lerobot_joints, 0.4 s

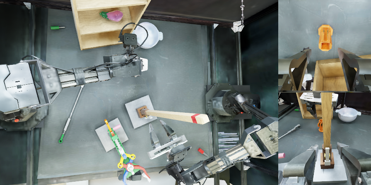R joints 38 25 5 -68 97 125, -80 -45 172, 90 35 -26, 36 -93 0, 34. L joints 16 18 6 17 62 -85, 163 65 83, 27 -1 -96, -4 100 -2, 51. Camera -4 200 850, 6 -26 -96, -1 -97 26
{"right_j1.pos": 37.8, "right_j2.pos": 25.4, "right_j3.pos": 4.8, "right_j4.pos": -68.2, "right_j5.pos": 96.9, "right_j6.pos": 125.2, "right_grip.pos": 54, "left_j1.pos": 15.8, "left_j2.pos": 17.6, "left_j3.pos": 6.4, "left_j4.pos": 16.9, "left_j5.pos": 62.3, "left_j6.pos": -84.7, "left_grip.pos": 82}

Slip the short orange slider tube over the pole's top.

{"right_j1.pos": 37.8, "right_j2.pos": 25.4, "right_j3.pos": 4.8, "right_j4.pos": -68.2, "right_j5.pos": 96.9, "right_j6.pos": 125.2, "right_grip.pos": 56, "left_j1.pos": 15.7, "left_j2.pos": 20.8, "left_j3.pos": 8.2, "left_j4.pos": 17.9, "left_j5.pos": 58.3, "left_j6.pos": -85.6, "left_grip.pos": 82}
